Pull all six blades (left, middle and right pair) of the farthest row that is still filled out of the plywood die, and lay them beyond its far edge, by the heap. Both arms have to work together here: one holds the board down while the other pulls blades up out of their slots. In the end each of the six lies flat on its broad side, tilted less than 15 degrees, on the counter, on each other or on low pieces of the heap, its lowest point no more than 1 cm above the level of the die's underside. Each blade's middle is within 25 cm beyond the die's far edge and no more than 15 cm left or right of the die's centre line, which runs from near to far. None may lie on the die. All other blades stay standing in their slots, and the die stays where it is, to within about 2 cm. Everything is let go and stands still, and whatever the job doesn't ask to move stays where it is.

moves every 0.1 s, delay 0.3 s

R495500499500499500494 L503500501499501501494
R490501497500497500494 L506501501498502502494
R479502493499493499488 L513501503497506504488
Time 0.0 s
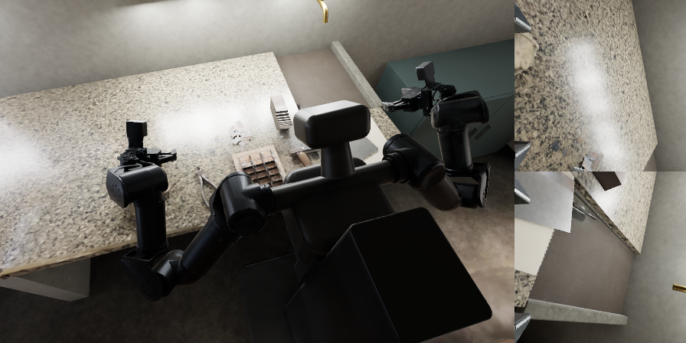C558 R626688449451557566579497561107e658696351 L418691392507560580599503489107e441696293

R470503490499491499488 L519503504495508506488
R461505485499487499488 L526504505493510508488
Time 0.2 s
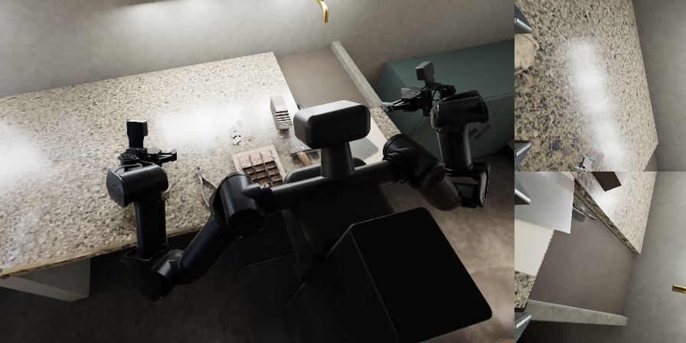C558 R625688449450557565578497562105e658696352 L419691392507560579599503489104e441696293

R454505482498485499488e504495503 L530504505492512510488
R450507478498484498488e505493506 L533504506491514511488e478472502
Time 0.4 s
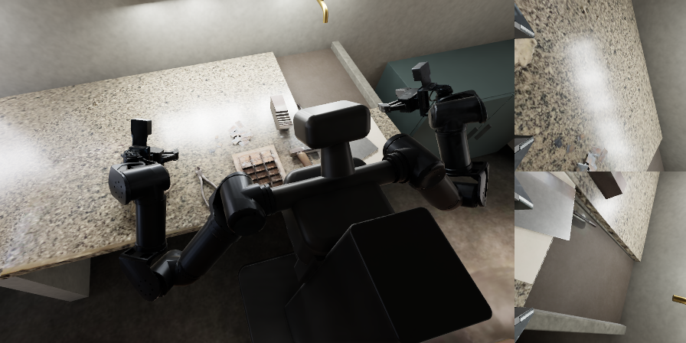C558 R620689448447558562575497566097e658696352 L422691393508562578599506484097e440694292

R449507476499483497488 L535505507491515512488e475468508
R446508473498482498488 L535505507490515512488
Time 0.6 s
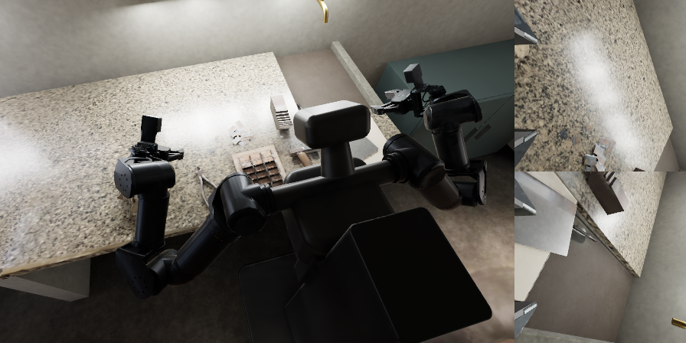C558 R612689445442559556568498573089e658696353 L427692394510567574597511477088e437691293

R446507472498482498488 L536505506490515512488
R448508470499482498488 L535502508491515513488
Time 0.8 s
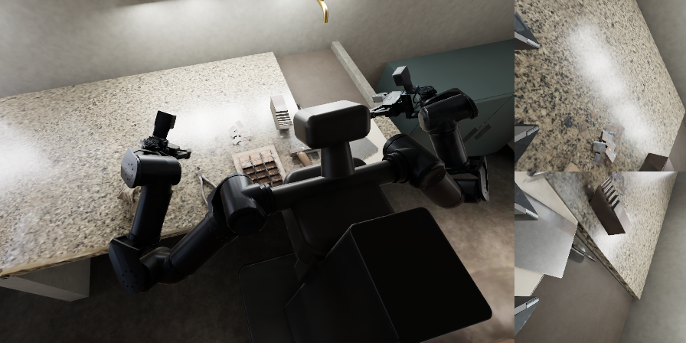C558 R601691440436560548559498581081e659695354 L434693395512572568593517466080e432685294

R449508469499481499488e504490519 L536502508491515512488
R449508467498481499488e505487523 L533500508492515513488
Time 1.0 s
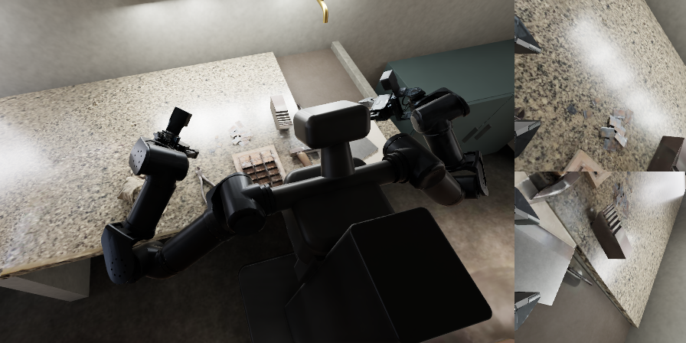C558 R590693434431562539548499588073e659694357 L441694396512578562587521455072e427679298

R453510467498483497488 L529497509493514513488
R453509465499482498488 L532498509492515514488e492444555
